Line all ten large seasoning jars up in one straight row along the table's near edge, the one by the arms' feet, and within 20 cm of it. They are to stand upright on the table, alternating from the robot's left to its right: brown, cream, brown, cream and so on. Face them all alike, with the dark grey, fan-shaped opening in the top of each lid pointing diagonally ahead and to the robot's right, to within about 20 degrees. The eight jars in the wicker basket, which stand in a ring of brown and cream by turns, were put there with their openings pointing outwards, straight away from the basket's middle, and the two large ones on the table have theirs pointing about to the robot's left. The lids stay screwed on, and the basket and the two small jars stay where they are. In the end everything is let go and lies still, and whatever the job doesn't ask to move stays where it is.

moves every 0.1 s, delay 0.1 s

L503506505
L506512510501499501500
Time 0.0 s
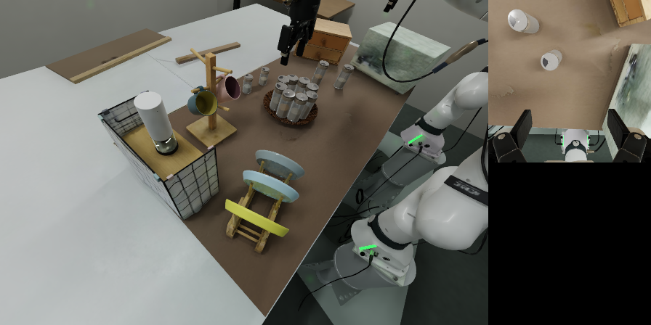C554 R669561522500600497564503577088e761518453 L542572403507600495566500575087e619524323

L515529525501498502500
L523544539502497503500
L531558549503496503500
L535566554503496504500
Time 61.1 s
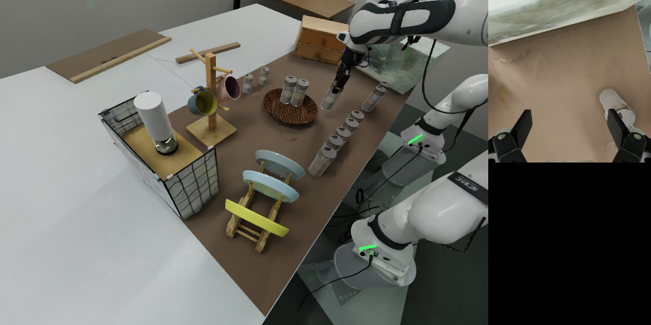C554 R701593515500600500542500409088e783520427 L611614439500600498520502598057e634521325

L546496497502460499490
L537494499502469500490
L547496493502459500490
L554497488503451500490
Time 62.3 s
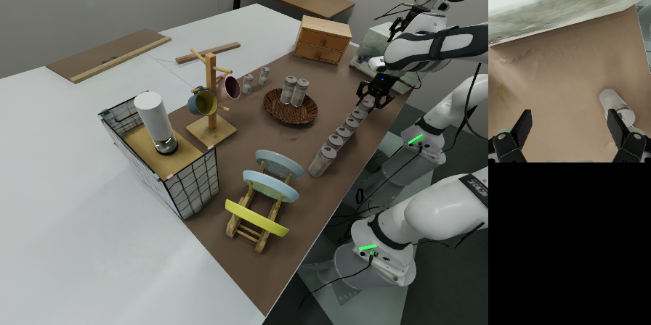C554 R701593515500600500542500409088e783520427 L643626422500600498437502578057e647518311

L502504503
L503499506
L503497507
L504498506
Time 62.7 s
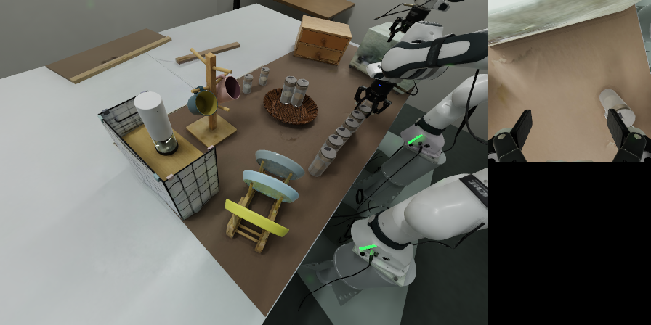C554 R701593515500600500542500409088e783520427 L643628421500600499437501577057e647518310

L504498505
L504498505
L504498505
L504498505
L504498505
L504498505
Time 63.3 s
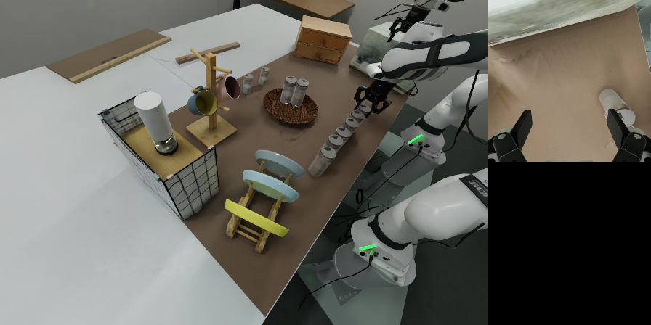C554 R701593515500600500542500409088e783520427 L643628422500600500437500578057e647518310

L504498504
L502498504
L500498503
L499498503
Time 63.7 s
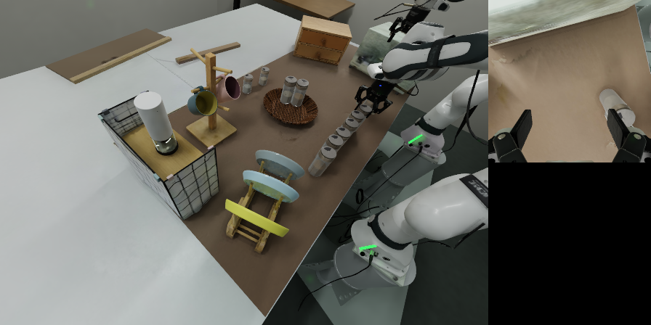C554 R701593515500600500542500409088e783520427 L644628422500600501437500578057e647518310

L500498503
L500498502
L501498502
L501498502
hold
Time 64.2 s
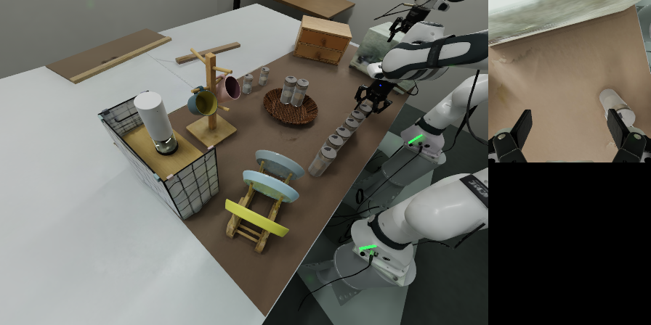C554 R701593515500600500542500409088e783520427 L644628422500600501437499577057e647518310

hold
hold
hold
hold
L500501499499500500530
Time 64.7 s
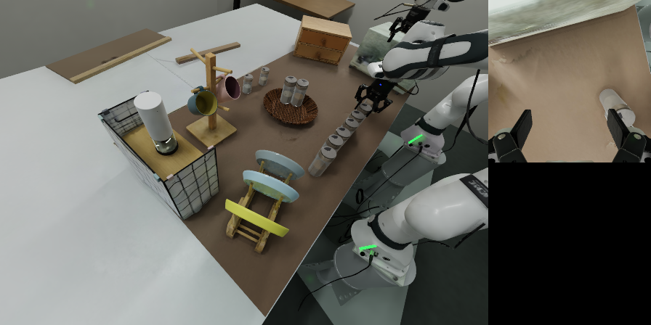C554 R701593515500600500542500409088e783520427 L644627423500600501437499577057e647518310

L500501499499500500530
L500501499499500500530
L500501499499500500523
L500502497499500500512
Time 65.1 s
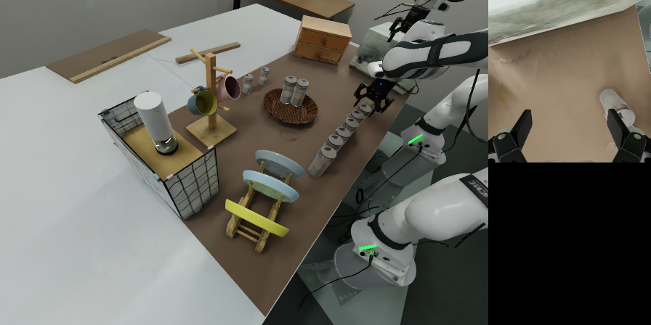C554 R701593515500600500542500409088e783520427 L644627423500600502437499578087e647518310

L500503497
L499503498
L499502498
L499502499
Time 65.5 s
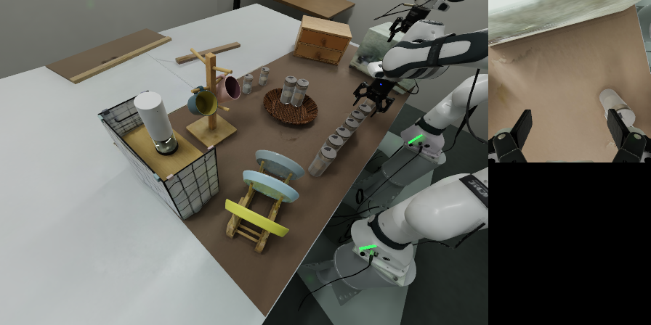C554 R701593515500600500542500409088e783520427 L644627423501600501437500578087e647518310

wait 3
L499492499
L499484499
L493464502
L487445506
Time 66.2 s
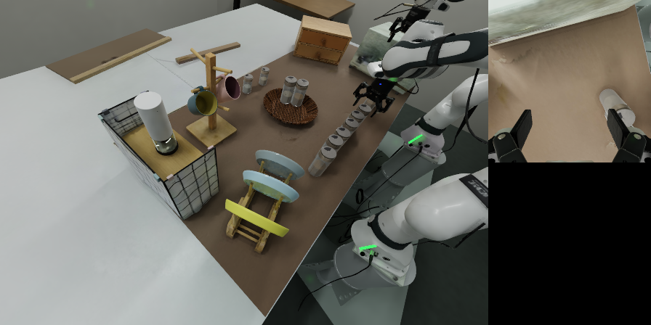C554 R701593515500600500542500409088e783520427 L644625423501600500437501577087e647518310

L464447518501506500500
L443457528501511500500
L426475536500518500500
L418490542499523500500
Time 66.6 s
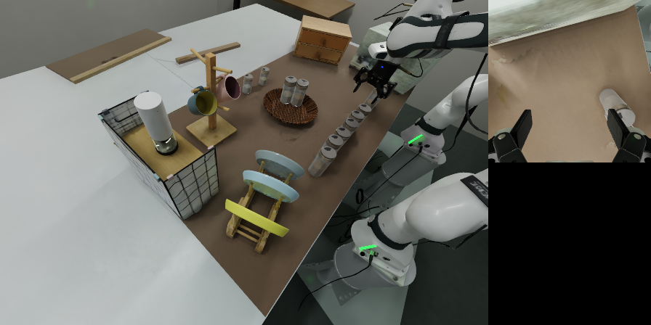C554 R701593515500600500542500409088e783520427 L630611428500600502442498582087e644518312

L417499547498527499500
L419503551498529499500
L419502553498530499500
L419501553499530500500
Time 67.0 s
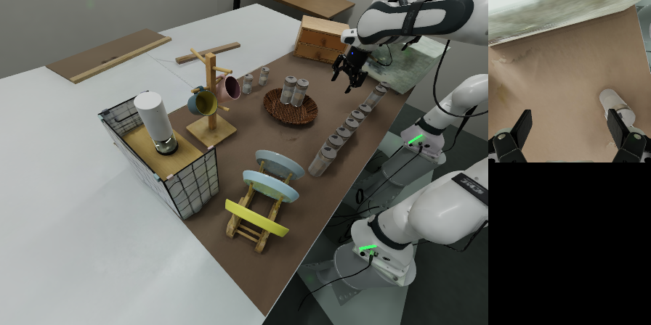C554 R701593515500600500542500409088e783520427 L605610440501600501465499594087e634521324

L423502551499529500500
L427504548499529500500
L446509539499523500500
L463513531499518500500
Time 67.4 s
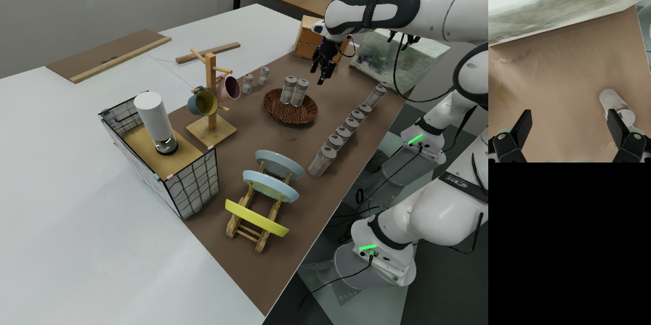C554 R701593515500600500542500409088e783520427 L583611451501600501491499600087e622528336

L481510521499512500500
L491504513499508501500
L496499508499505501500
L498496505500504502500
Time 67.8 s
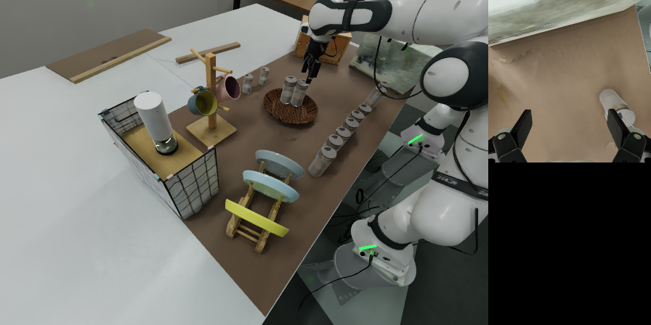C554 R701593515500600500542500409088e783520427 L578614455503600500498500600087e617533342

L499497504500503502500
L500498503499503502500
L500499503499502502500
L500500502
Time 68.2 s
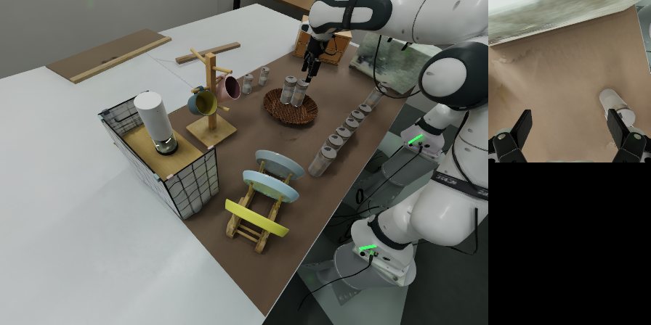C554 R701593515500600500542500409088e783520427 L579613456501600500500500600087e617533343

L499501502
L498502500
L498501500
hold
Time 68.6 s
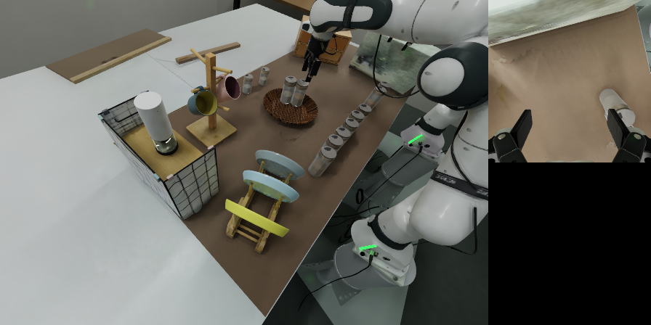C554 R701593515500600500542500409088e783520427 L578614457501600500501500600087e617534343

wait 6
L500505499
L500511499
L500524499
L500536500
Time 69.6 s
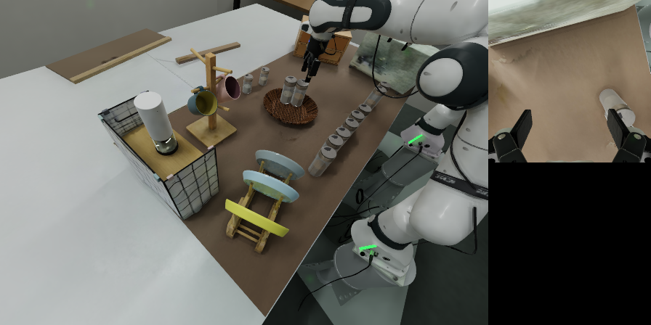C554 R701593515500600500542500409088e783520427 L578615456501600499501501600087e617534344

L500536501
L500532502
L500520501
L500510501
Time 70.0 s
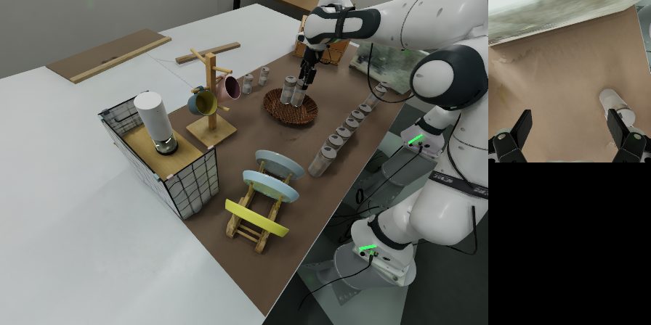C554 R701593515500600500542500409088e783520427 L578625457502600498501502600087e615536345

L499503500
hold
L499501500503500501460
L500501500503500501460
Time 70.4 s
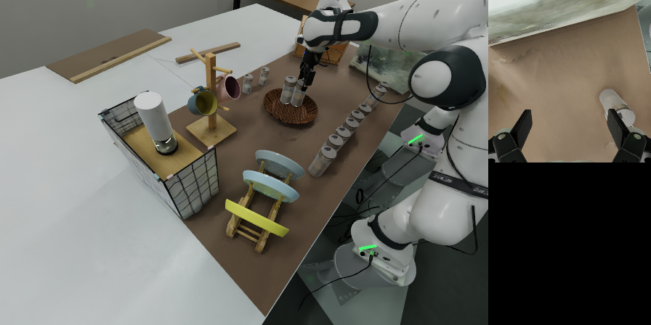C554 R701593515500600500542500409088e783520427 L578625457502600498501502600086e615536346

L500501499502500501460
L501500497501500501460
L501499497501500500460
L501499498500500500460
